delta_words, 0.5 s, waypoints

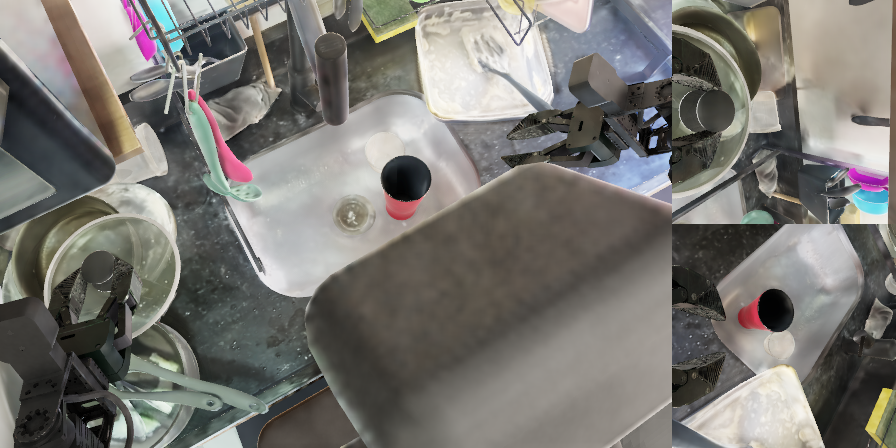R 271 786 387, -58 78 21, 33 0 94, 36. L -297 689 171, -19 54 82, 97 -5 25, 38. Camera 890, 0 95 32, 100 0 0

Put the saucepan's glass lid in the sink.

R right 0 tipaway 0 open 1 L right 180 down 15 near 11 tipaway 2 cw 5 tipright 4 close 37
